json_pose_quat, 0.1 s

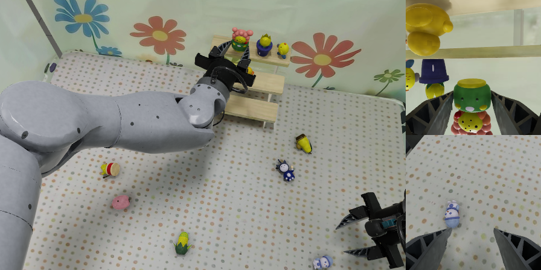R 278 -276 79, -18 52 -84, 93 36 2, 45. L 662 9 188, 96 -26 -13, 27 96 2, 40. Camera 112 -3 819, 43 8 -90, 18 -98 0
{"right": {"position": [0.278, -0.276, 0.079], "rotation": [0.230, -0.541, -0.791, -0.170], "gripper": 0.045}, "left": {"position": [0.662, 0.009, 0.188], "rotation": [0.655, 0.109, 0.744, -0.081], "gripper": 0.040}}

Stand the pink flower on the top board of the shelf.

{"right": {"position": [0.251, -0.295, 0.068], "rotation": [0.245, -0.552, -0.778, -0.171]}, "left": {"position": [0.674, 0.008, 0.180], "rotation": [0.659, 0.100, 0.741, -0.079], "gripper": 0.021}}
